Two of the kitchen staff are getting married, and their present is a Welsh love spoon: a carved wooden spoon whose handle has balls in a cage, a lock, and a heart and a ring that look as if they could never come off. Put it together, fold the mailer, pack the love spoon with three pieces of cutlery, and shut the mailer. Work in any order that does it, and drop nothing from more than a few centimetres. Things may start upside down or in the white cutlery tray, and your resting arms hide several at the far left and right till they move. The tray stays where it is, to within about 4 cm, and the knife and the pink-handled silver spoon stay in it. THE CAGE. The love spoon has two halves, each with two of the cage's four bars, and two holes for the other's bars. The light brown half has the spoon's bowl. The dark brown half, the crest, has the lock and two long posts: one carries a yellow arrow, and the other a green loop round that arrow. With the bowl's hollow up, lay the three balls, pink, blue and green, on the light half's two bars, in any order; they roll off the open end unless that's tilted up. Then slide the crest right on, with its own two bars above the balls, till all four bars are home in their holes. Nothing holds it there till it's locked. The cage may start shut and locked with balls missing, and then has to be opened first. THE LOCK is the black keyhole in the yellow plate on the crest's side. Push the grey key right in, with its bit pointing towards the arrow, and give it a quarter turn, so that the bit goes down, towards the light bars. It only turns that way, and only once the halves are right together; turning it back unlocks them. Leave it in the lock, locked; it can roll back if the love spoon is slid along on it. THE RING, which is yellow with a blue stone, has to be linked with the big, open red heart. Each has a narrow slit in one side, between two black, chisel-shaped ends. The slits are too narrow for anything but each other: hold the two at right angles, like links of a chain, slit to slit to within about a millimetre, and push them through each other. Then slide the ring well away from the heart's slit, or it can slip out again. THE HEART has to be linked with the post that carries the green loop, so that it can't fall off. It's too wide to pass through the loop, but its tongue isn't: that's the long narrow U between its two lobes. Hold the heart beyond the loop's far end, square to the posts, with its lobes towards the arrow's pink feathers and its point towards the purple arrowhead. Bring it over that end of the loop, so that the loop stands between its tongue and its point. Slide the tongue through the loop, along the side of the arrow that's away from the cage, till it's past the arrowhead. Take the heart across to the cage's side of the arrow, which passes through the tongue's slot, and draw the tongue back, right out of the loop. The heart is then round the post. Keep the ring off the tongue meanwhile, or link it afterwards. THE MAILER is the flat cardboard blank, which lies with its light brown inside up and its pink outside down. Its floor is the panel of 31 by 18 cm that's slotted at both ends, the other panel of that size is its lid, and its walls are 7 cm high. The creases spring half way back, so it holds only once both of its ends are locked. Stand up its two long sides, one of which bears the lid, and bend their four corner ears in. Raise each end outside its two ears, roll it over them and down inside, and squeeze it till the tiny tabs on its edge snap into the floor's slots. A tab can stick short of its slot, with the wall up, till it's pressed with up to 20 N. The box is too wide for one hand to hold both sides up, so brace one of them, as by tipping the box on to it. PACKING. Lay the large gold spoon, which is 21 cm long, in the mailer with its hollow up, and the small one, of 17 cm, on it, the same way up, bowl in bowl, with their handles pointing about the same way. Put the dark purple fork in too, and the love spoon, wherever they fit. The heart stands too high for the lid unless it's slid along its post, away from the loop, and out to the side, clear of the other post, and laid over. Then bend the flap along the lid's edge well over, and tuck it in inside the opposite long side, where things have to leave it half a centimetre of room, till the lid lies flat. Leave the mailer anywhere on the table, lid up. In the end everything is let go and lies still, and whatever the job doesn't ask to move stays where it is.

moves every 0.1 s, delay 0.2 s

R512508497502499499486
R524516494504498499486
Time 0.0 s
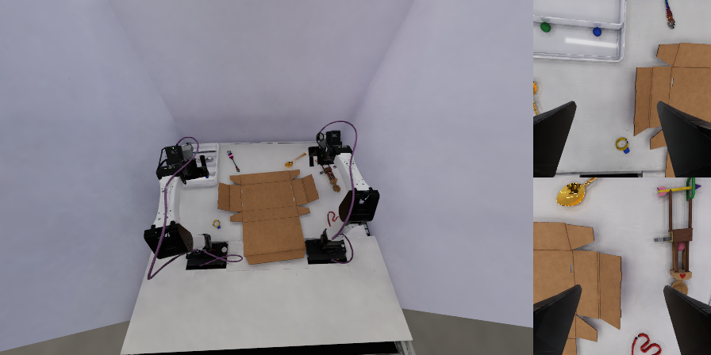C557 R574692399493581558599499513094 L415684374502575566598486513094

R532520492506497498490
R538512495511497498486
R537502501517495497486
R533498504518493497490
R534501504518492497500
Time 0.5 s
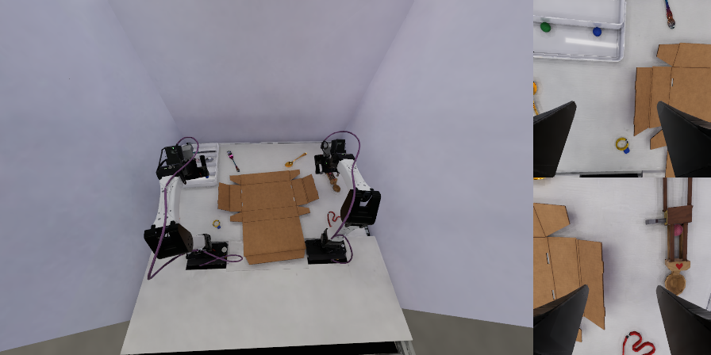C557 R584704393494584555599499512073 L415684374502575566598486513094

R535503506517492496500
R534505505517492496500
R533504505517492496500
R530501506517492496500
R527497507516492495500
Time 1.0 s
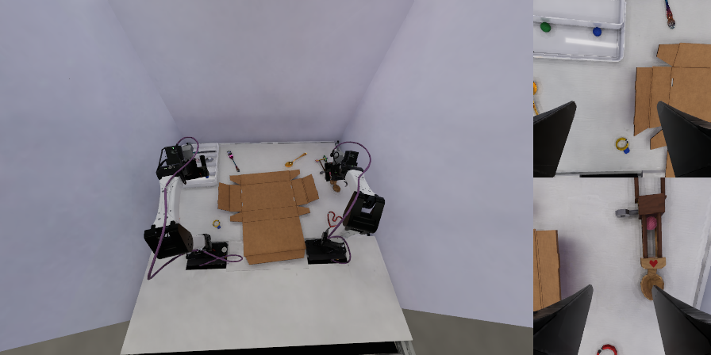C557 R598713389494578562599496514068 L415684374502575566598486513094

R522494509515493495500
R514491510513493496500
R508495512511494497500
R504498512509495498500
R503502512507496498500
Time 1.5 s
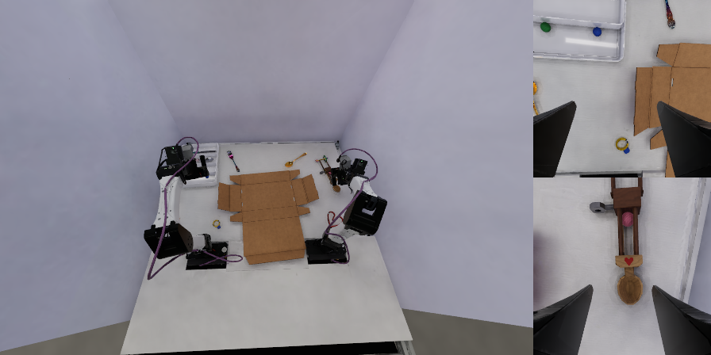C557 R607717388493572569598492518068 L415684374502575566598486513094

R503505511505497499500
R504506510505498499500
R503506509504498499500
R503505508505498499500
R503504508505498499500
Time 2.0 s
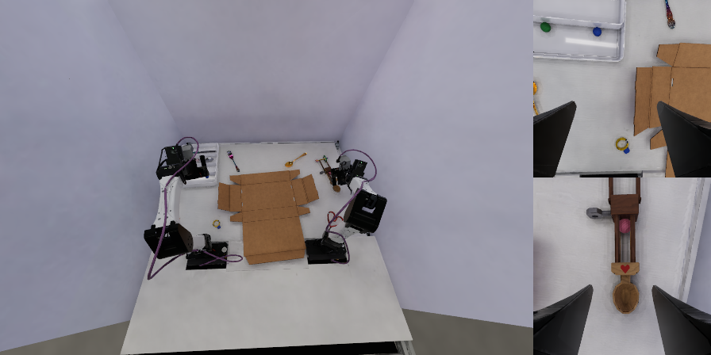C557 R608719390493570571598490519068 L415684374502575566598486513094

R503502507504498500500
R502499506504498500500
R502497506504498500500
R502495506504498499500
R502495506504498500500
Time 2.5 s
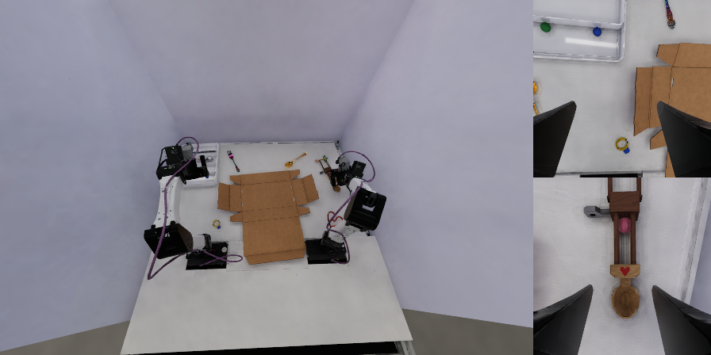C557 R608722391493570571598490520068 L415684374502575566598486513094

R502495506504498500500
R502495506504498500500
R502495506504498500500
R502495506504498499500
R502496506504498499500
R502496505504499499500
R502496505503499500500
R502496505503499500500
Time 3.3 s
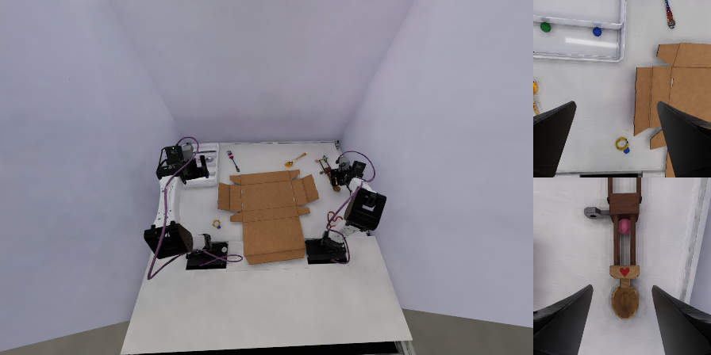C557 R608722391492569572597490520068 L415684374502575566598486513094

R502496504503499500500
R502496504503499500500
R502496504503499500500
R502496505503499500500
R502497504503499500500
R501496504503499500500
R501497504503498500500
R501497504503499500500
R501497504503499500500
R501497504
R501497504
R501498503
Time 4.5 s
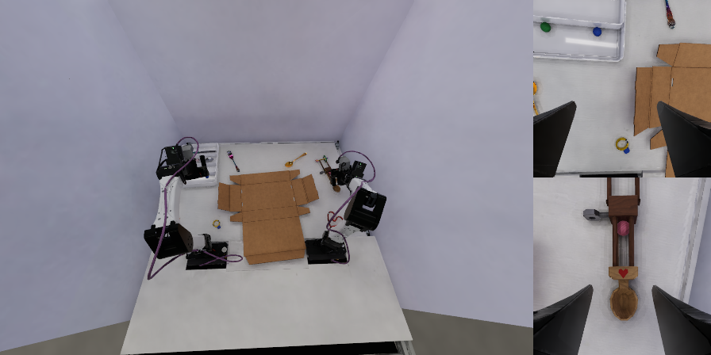C557 R609721392492568573597490520068 L415684374502575566598486513094

R501498503
R500499502
R500499502
hold
R500509505
R500516507500499500500
R500522508
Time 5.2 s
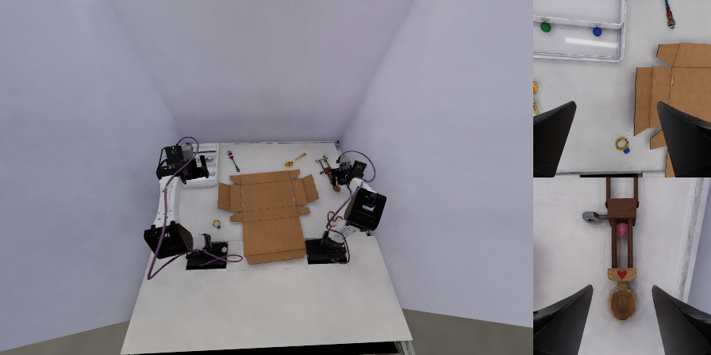C557 R609721392492567573597489520068 L415684374502575566598486513094

R499516506
R500511507
R500506508503499498500
R500507509503499498500
R499510507
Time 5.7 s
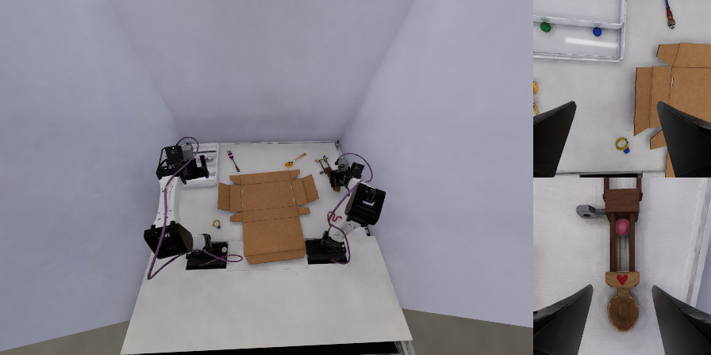C557 R609727393492569572597490520068 L415684374502575566598486513094

R499507506
R498506506
R497506507
R497507507
R497507505
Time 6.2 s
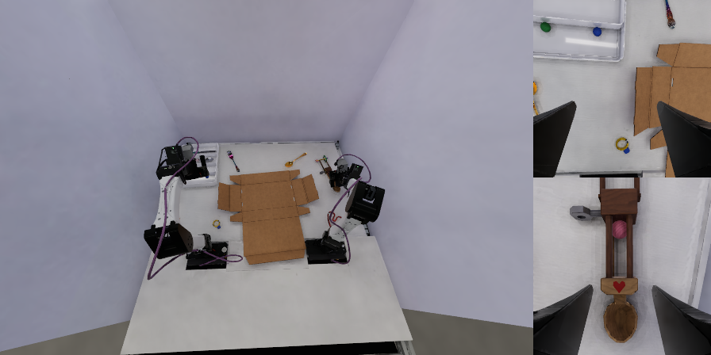C557 R610730395492568573597490520068 L415684374502575566598486513094

R497504504
R497501504
R497500503
R497500503
R497501502
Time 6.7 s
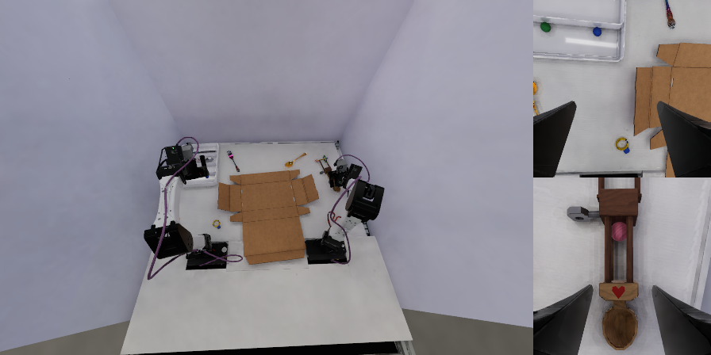C557 R610732396492568573597489520068 L415684374502575566598486513094

R496501502
R496501502
R496501502
R497501502
R497501502
R497501502
R498501501
R498501501
R498501501
R499501501
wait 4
R500501500499501500460
R500501500499501500460
R500500500499501500460
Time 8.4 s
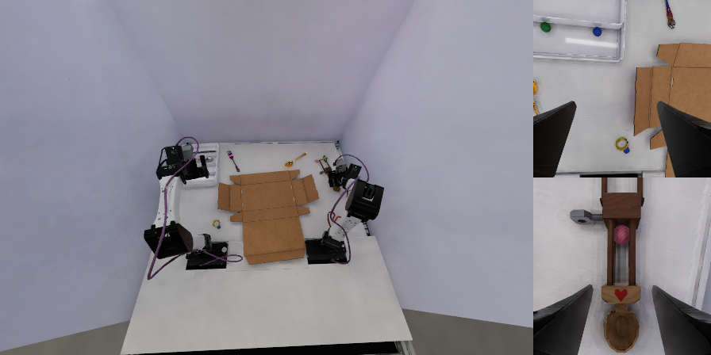C557 R609732396492567574597489521062 L415684374502575566598486513094

R500500500500501500462
R500500500500501500462
R500500500500501500462
hold
hold
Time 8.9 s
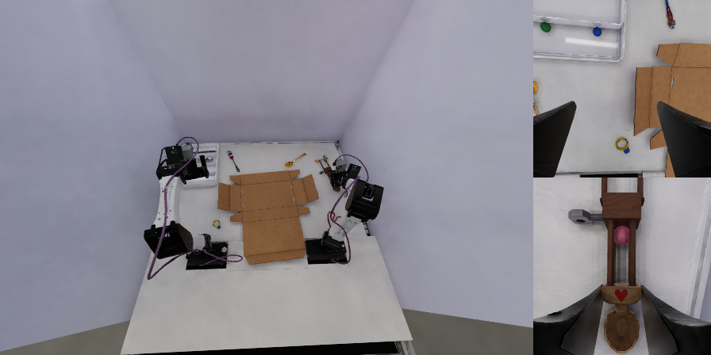C557 R609732396492567574597488521040 L415684374502575566598486513094

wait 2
R500485499 L507502497496496496491
R499470499 L513503495493493493491
R499465499 L515503494492491492493
R490456495500500503490 L517501495491490491491
R481451494502501504490 L516497496492489491491
R473447492503501506490 L516495497492488490493
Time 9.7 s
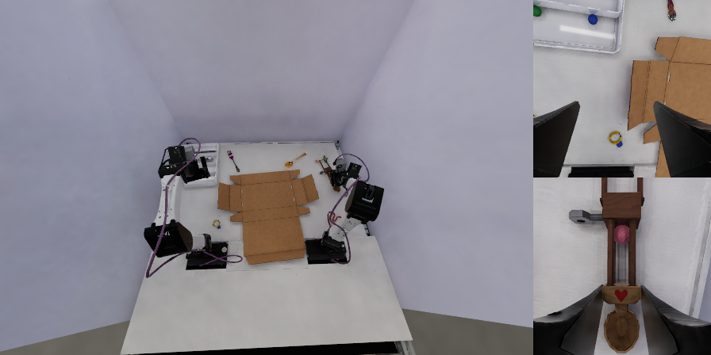C557 R609730395492569572597490520040 L418687372503580560597483518084

R478455496504501504490 L512495498495490492500
R477460493504502505490 L512496497494490492491
R474466490503503507490 L514496496494490492491
R467465486503503508490 L517496496492489491493
R472469487503502507490 L514496498494491493500
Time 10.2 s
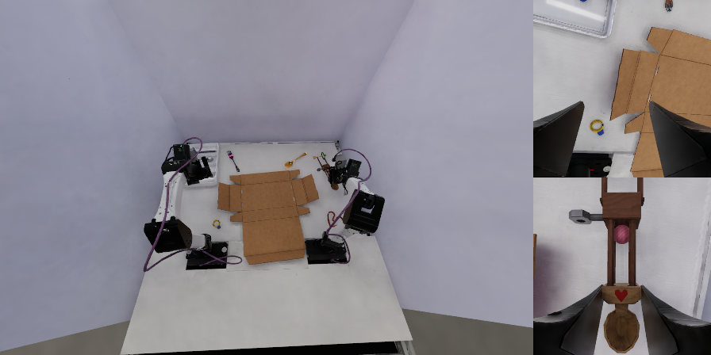C557 R600718392489568573598495519040 L423688371505585553592476530072

R471472485503502507490 L513496497493490492491
R471475483501503508490 L513496497493489492491
R464476480501503509490 L516496496492489491493
R471477484501503508490 L514496497494491493500
R471477484502504508490 L514496496494491492491
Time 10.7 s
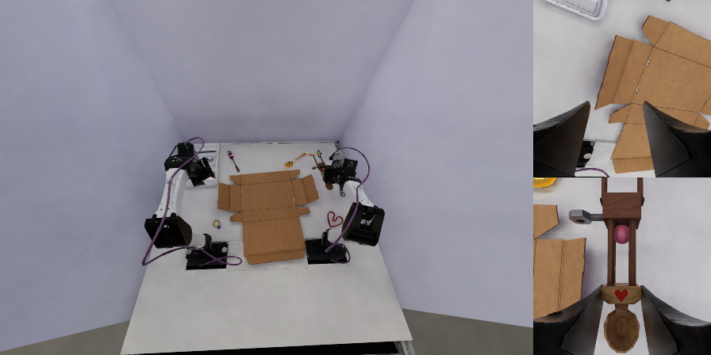C557 R588709387485565574598502517040 L428689369508589545586471542060

R471479483501505509490 L515496496493490492491
R465479480501504509490 L518496496492489491493
R472481484502503508490 L516496498494491492500
R473480485502504508490 L517496496493491491492
R471483484502505509490 L517496496493490490492
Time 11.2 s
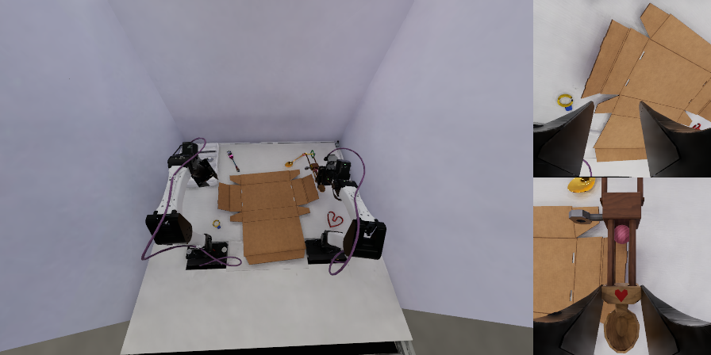C557 R575703381480563575598512516040 L432690367510592538579469553052

R464483481501505510490 L520496495491490489494
R472484484502504508490 L518496496493492491500
R474484485502506508490 L518495496493492490500
R473486485502507508490 L519495495493491490500
R465487482502507509490 L521496495491490489500
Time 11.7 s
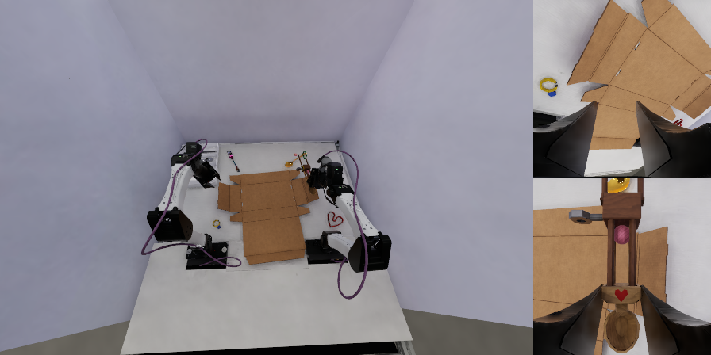C557 R561698375475560576596521515040 L437691365514594531570468564044

R474487486502506508490 L519496496493492491500
R477487488503508508490 L519496495492491490500
R477489488503509509490 L519495495492491490500
R469491485503508510490 L521496494490490489500
R475489489503506509490 L518497495492492490500
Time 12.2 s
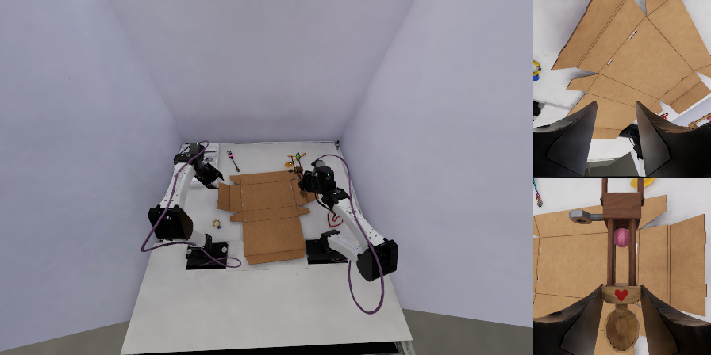C557 R548696368472558577595530513040 L442692364520595525561468573044

R477488492504509509490 L519497494491491490500
R476488493505510510490 L519497493491491490500
R467489490506509511490 L522499491489490489500
R474488494506508510490 L519500492490492490500
R476488498507510511490 L519502491489491490500
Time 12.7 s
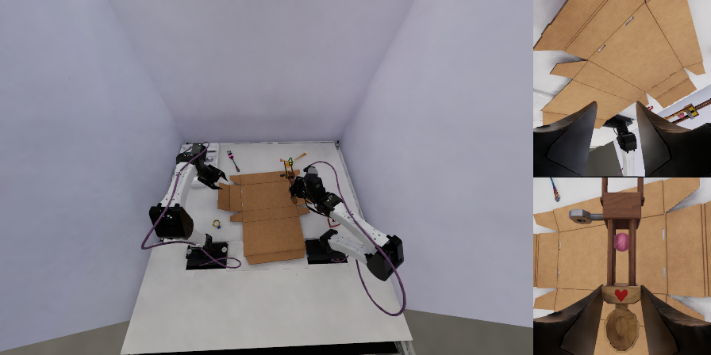C557 R535698360468557576592538510040 L447692363526594521550469580044

R475490499507511512490 L519504489487491490500
R467495495506510512490 L521505487486490489500
R473494496505508510490 L518504488488492490500
R474493499505510511490 L518504488487491490500
R474493499506511512490 L519503489487491489500
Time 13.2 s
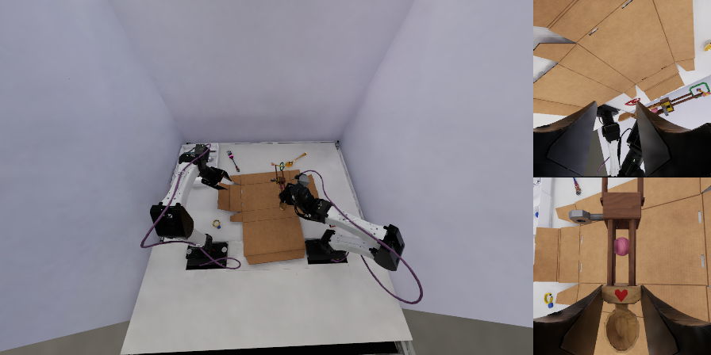C557 R522699353465553577588546509040 L452692362533593516539471587044

R467497496506511513490 L522504488486490488500
R473497497505508511490 L519503489488492490500
R474497499506510512490 L519502490489491490500
R473496499506511513490 L520501492489491489500
R466499495506510514490 L522502491488490488500
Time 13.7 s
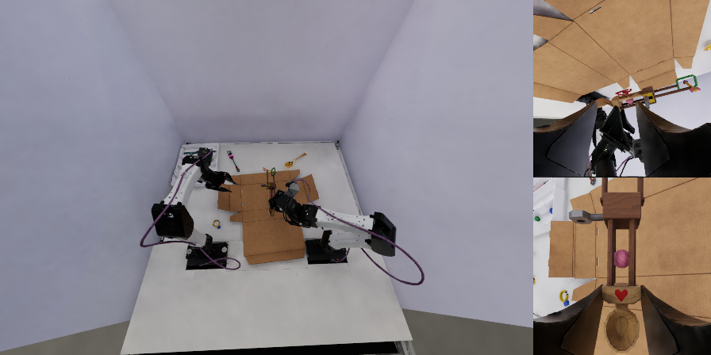C557 R509703347463550578585553506040 L457693359540591509528478593044

R473498496505508511490 L519499493491492490500
R474497499505509512490 L519503495493493491500
R473496500506510514490 L520508497495494492500
R467499497506509514490 L522513496495495493500
R471497498505508512490 L519509497497496494500
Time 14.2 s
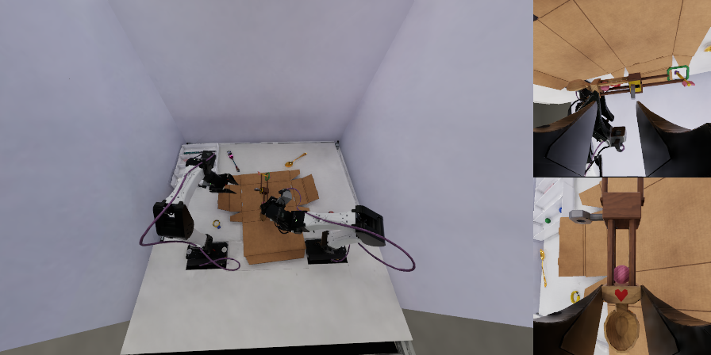C557 R499709342463546581580560503040 L462696357547588504518486597044

R474492501505508513490 L514501500499497495500
R476486504506508513490 L509496501500497495500
R476485504506507513490 L506494500499498496500
R478486504505506511490 L506495498499499496500
R482486505505506510490 L505495496499499496500
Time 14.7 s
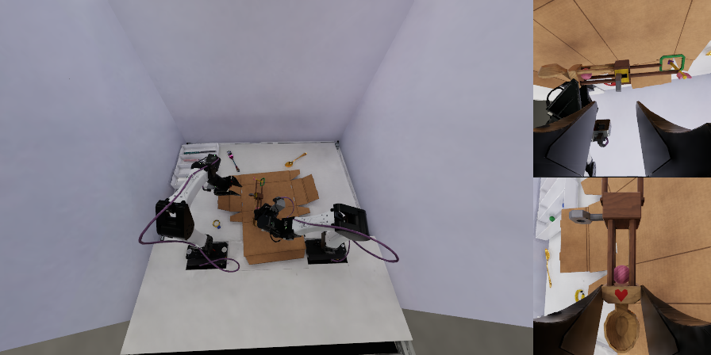C557 R490716337462543582576565501040 L466700357549587504514488598044

R484484506505506509490 L505495496499499496500
R485484505505506508490 L505495496498499497500
R486485505505505507490 L505495496498499497500
R487485505504505507490 L505495496499500497500
R488487505504505506490 L505495496499500497500
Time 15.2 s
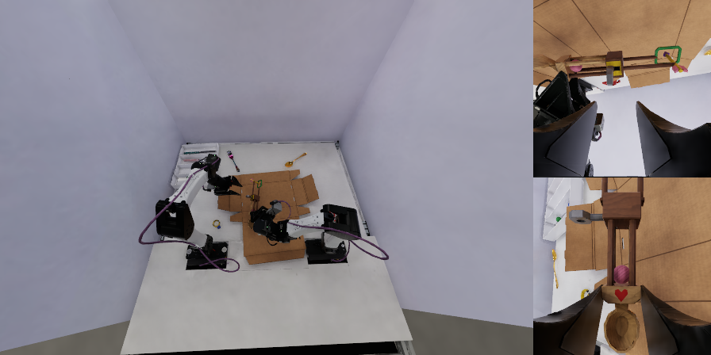C557 R485719336462540583572569500040 L466700358549587504514488598044

R490486506504505505490 L505495496499500497500
R491484506504505505490 L505495496499500497500
R493483507504504504490 L505495496499500497500
R494482507504504504490 L504495496499500497500
R495483507504504504490 L504495496499500497500
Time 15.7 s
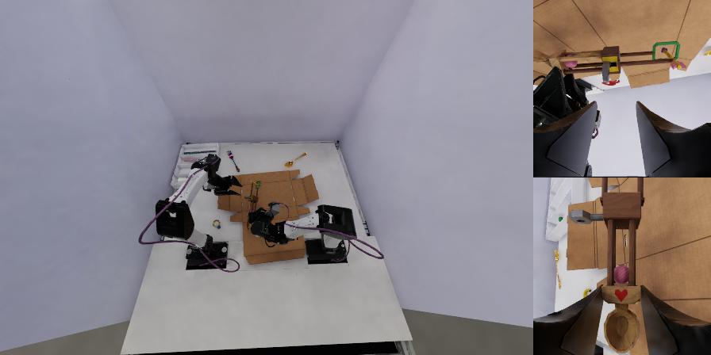C557 R483720335462539584571571499040 L466700358549587504513488598044

R495484507504504503490 L503496496
R495484507504504503490 L502497497
R495484507504504503490 L502497497
R495484507504504503490 L502497497
R495484507504504503490 L501497497
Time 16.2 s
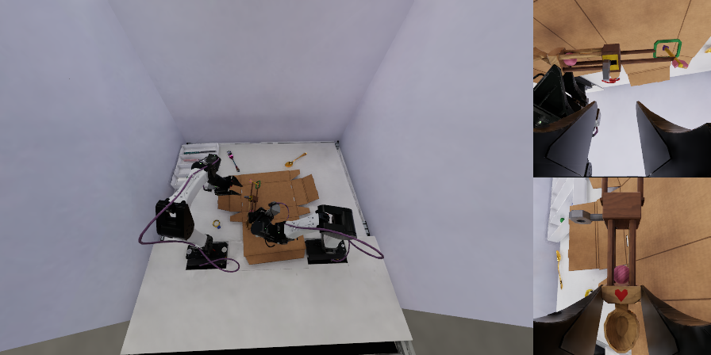C557 R483719335462539584570571499040 L467700357551586504513488598044

R495484507504504503490 L501497497
R495484507504504503490 L501497497
R496487506503503502490 L501497497
R499492504502502501490 L501497497
R502498502 L501498497
R502500501 L501499497
L501500498
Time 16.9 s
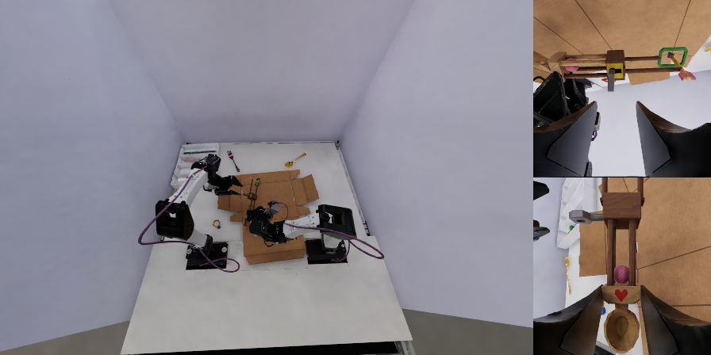C557 R481715337463535586567574499040 L467699357551586504513487598044

L500501498
L500501498
L500501498
L500501498
L500501498
L500501498
L500501498
L500501498
L500501498
R499498500501500501490 L502503498499500502500
R497495499501500502490 L504505497499500504500
R496493498502500504490 L505507496499501506500
R495492497502500504490 L503509496499500508500
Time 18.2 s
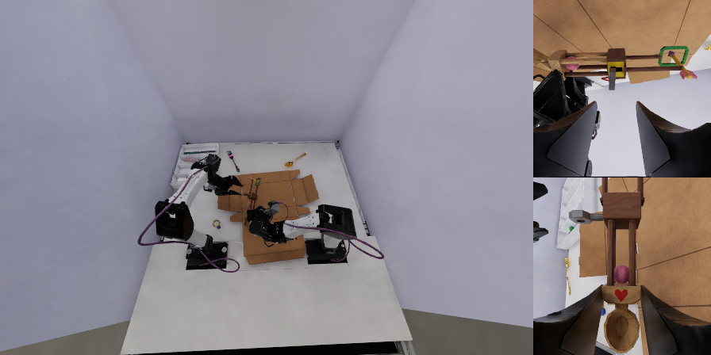C557 R481715337463535586567574499040 L468699357552586504513488598044

R495492497502500504490 L499508499500499507500
R496493497502500504490 L498509500500499508500
R495492498502500504490 L498509500501499509500
R496493498501500504490 L498508500501499508500
R496493497501500504490 L499508500501499509500
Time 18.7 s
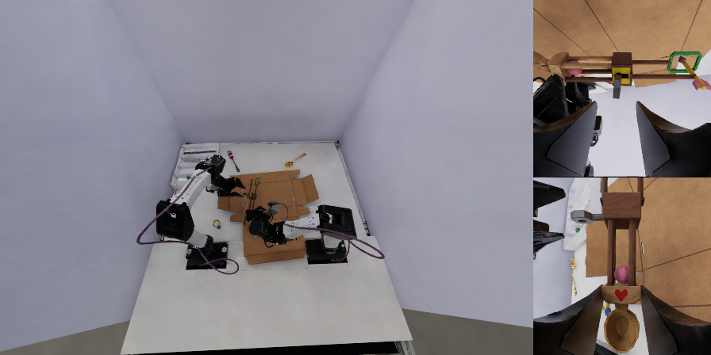C557 R480713336462532587565576500040 L471700355548588501516490598044

R495492497501499504490 L498508500501499509500
R495493497501499504490 L497507501501499508500
R496494498501499503490 L496505502501499506500
R497496498 L494504504501498505500
R498497498 L495503504501498504500
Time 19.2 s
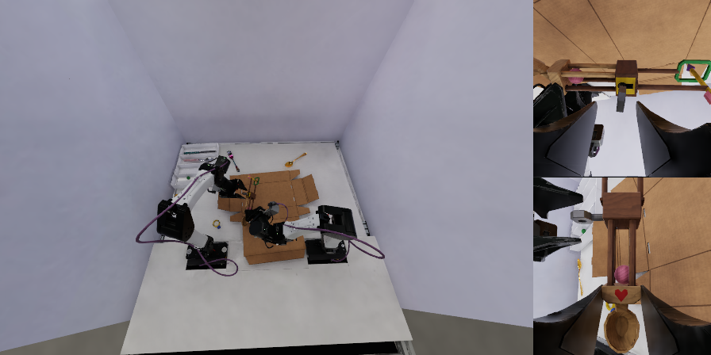C557 R479712336461530587562578501040 L473702353543590500517492598044

R499498498 L495503504502499504500
R499498498 L495503504502499503500
R499498498 L495503504502499503500
R499498498 L496502503501499503500
R499498498 L496502503501499503500
R499498498 L495502503501499503500
R499498498 L496502504502499503500
R499499498 L496502504502500503500
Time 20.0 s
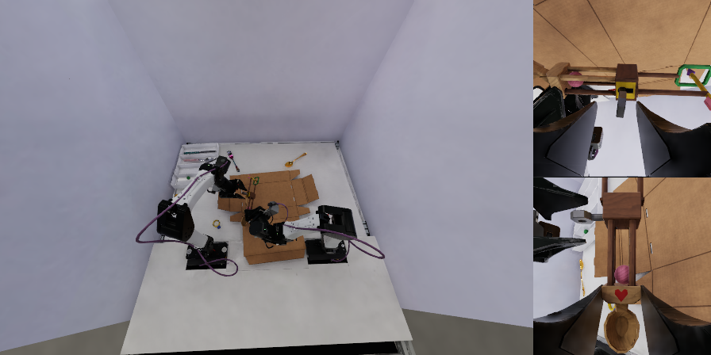C557 R479711336461529587561579501040 L472702353541591500516492598044

L496502504502500503500
L496502503502500503500
L496502503502500503500
L496502503502500503500
L496502503502500503500
L496502503502500503500
L496502503501500503500
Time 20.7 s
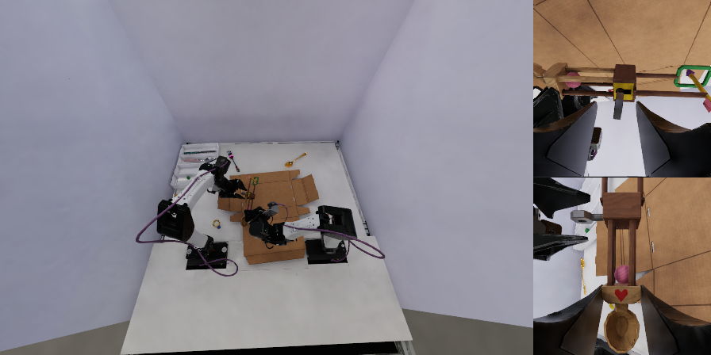C557 R478711335460529587561579502040 L472703353541591500516492598044

L497501502
L498500502
L499499502
L499499502
L500499502
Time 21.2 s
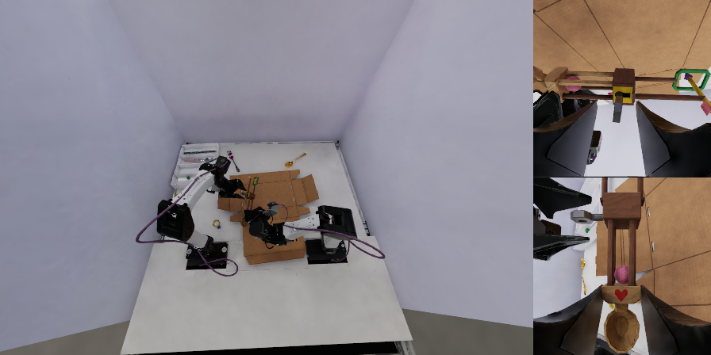C557 R478711335460529587561579502040 L471703353539592501516492598044

L500499502
L500499502501500500460
L500499502501500500460
L500499502501500500468
R502500502 L499499499500501500492
R502500502 L500499499500501500493
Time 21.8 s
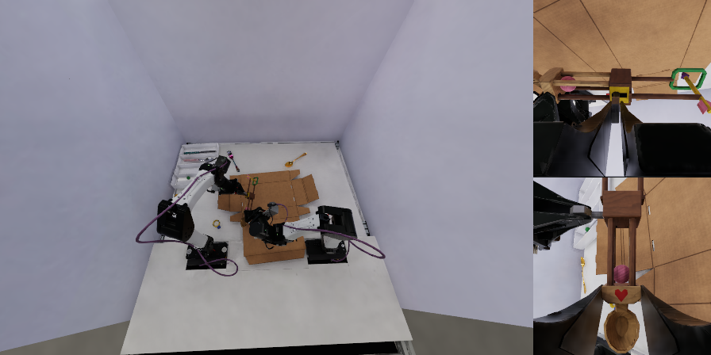C557 R478711335460529587561579502040 L471703354539592502515491598008

R502500502 L500499499500501500493
R501500502
R501500502
R501499502
R501500502
R501500502
R501500502
R501500502
R501500502
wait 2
R500497501501501502490 L500499497499500500493
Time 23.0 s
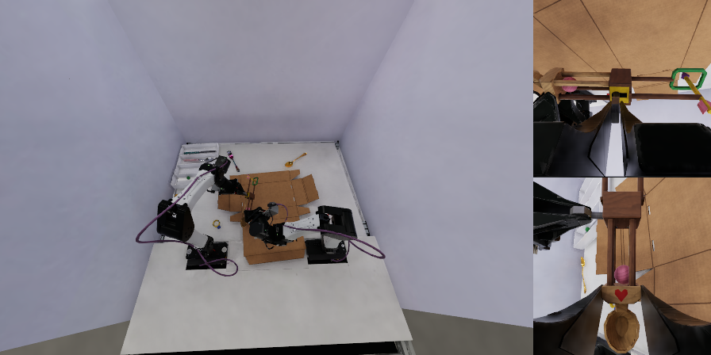C557 R478711335460529587561579502040 L471703354539592502516491598008

R500495502501502503490 L500500495498501500493
R499492503501502504490 L500500493497501501493
R499490504502503505490 L500500491496501501493
R498489505502503506490 L499500490496502501493
R498488505502503506490 L499501489495502501493
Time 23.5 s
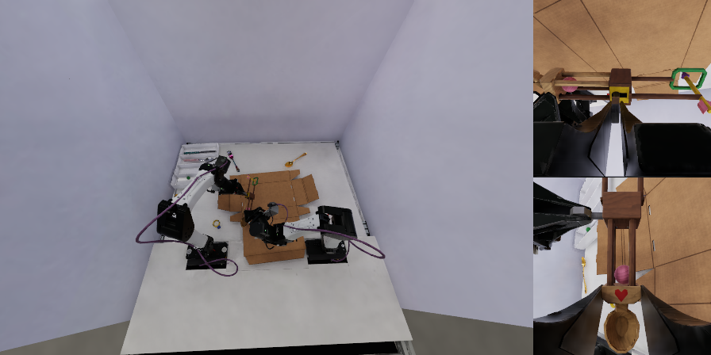C557 R478711335460528587560580502040 L471703354539592502516491598008

R498488505502503506490 L499501489495502501493
R498488505502503506490 L499501489495501501493
R498488505502503506490 L500501489499507501493
R498489505502503505490 L500501490503512501493
R498489505502503505490 L500501490507517501493
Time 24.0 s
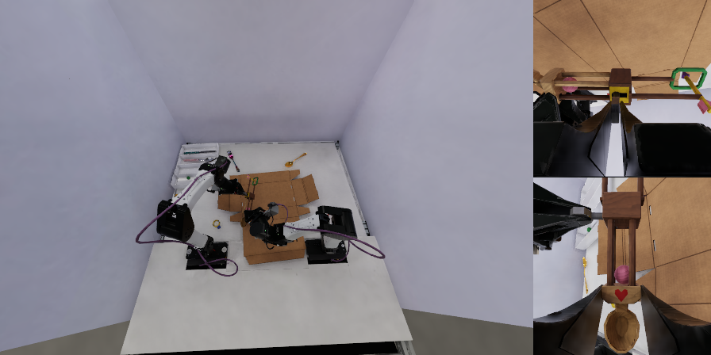C557 R478711335459528587560580502040 L471703354539592503516490598008

R499489505502503505490 L500502491509520501493
R499490505502503504490 L501503491510522501493
R500491505502503504490 L502503491510523500493
R500492505502503503490 L502504491511524500493
R500492505501503503490 L502504491511524500493
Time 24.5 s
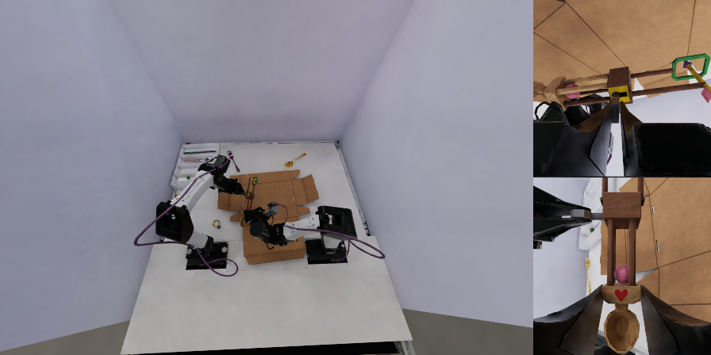C557 R478710335459527587558581502040 L471702355539592508532479593008

R500492505501503503490 L502505491511524500493
R500493505501503502490 L502506491511523500493
R500493504501503502490 L502506490511523500493
R500493504501503502490 L502506490511523500493
R500493504501503502490 L502506490511523500493
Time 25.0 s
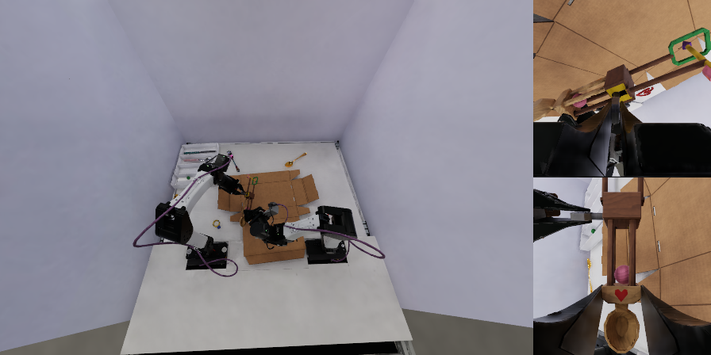C557 R477709335459526587557582502040 L472701355541590514552465578008

R500493505501503502490 L502506491511523500493
R500493505501503502490 L502506491511523499493
R500493505501503502490 L502506491511523499493
R500493505501503502490 L503506490511523499493
R500493505501503502490 L503506490511523499493
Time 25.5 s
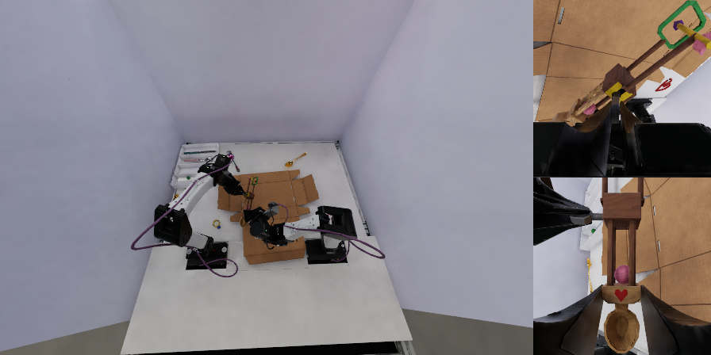C557 R477709335459526587557582502040 L472701356543588519569454556008

R500493505501503502490 L503506490511523500493
R500494504501503502490 L503506490511523499493
R501494504501503502490 L503507490511523499493
R501495504 L503508490511523499493
R501496504 L503508490510523499493
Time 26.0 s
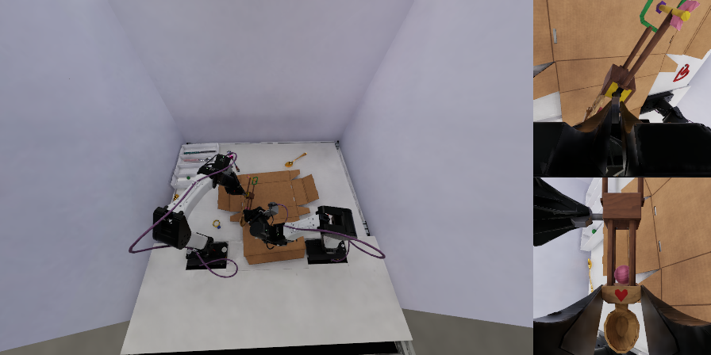C557 R477709335459526587557582502040 L473700356548585524580447529008

R501496504 L503508490510523500493
R501498503501502500490 L503508491511522500493
R502499502501501499490 L503507492512522499493
R502502501500501497490 L503507494513521499493
R503504500500500496490 L503506497513521499493
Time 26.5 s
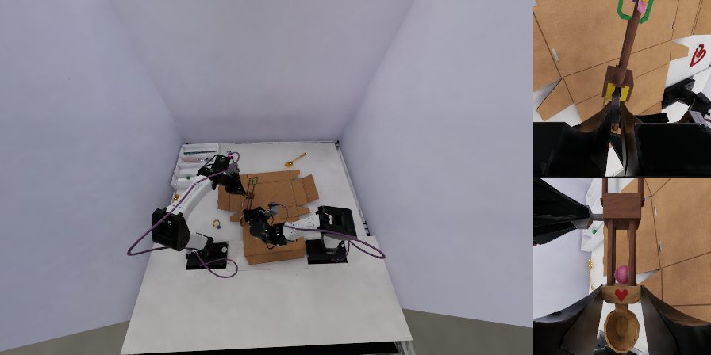C557 R477709335459526587557582502040 L473699356553581526583445500008

R503506499500500495490 L502506498510515499493
R504507499500499495490 L502506499506510499493
R503507499500499495490 L502506499503506499493
R503506499500499496490 L501506499501503499493
R503506499500499496490 L501506499
